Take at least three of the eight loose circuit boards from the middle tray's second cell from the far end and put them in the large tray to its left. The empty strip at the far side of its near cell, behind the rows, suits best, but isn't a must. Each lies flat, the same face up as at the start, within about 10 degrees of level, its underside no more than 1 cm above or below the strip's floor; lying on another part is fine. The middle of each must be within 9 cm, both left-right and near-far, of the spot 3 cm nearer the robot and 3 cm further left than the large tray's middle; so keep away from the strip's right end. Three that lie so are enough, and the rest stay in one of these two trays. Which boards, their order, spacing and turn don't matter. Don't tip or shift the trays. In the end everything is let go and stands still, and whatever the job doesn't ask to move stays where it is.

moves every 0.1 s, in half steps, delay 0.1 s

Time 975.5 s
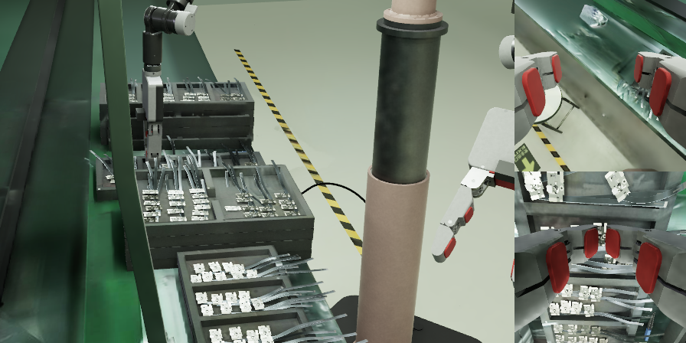C525 R425705716494600500477499597016e467565748 L584643484457566439418499557106e666581595 E500550

hold
hold
hold
hold
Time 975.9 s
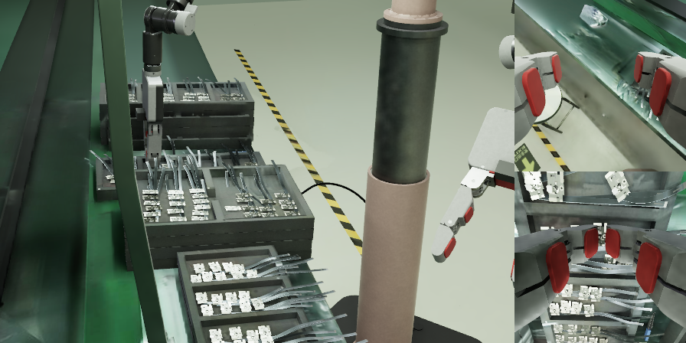C525 R425705716494600500477499597016e467565748 L584643484457566439418499557106e666581595 E500550

hold
hold
hold
hold
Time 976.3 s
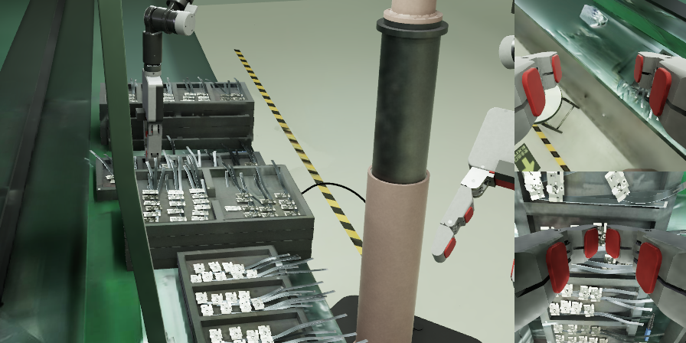C525 R425705716494600500477499597016e467565748 L584643484457566439418499557106e666581595 E500550

hold
hold
hold
hold
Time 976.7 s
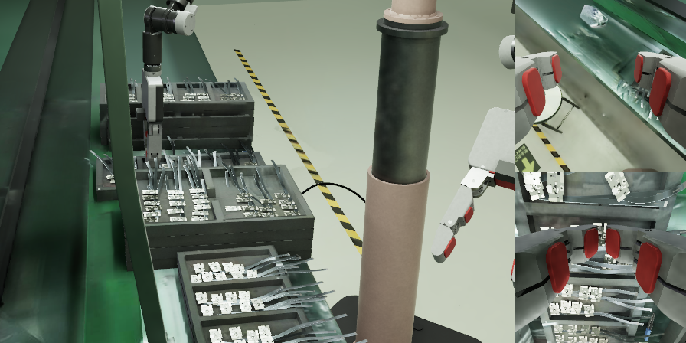C525 R425705716494600500477499597016e467565748 L584643484457566439418499557106e666581595 E500550

hold
hold
hold
hold
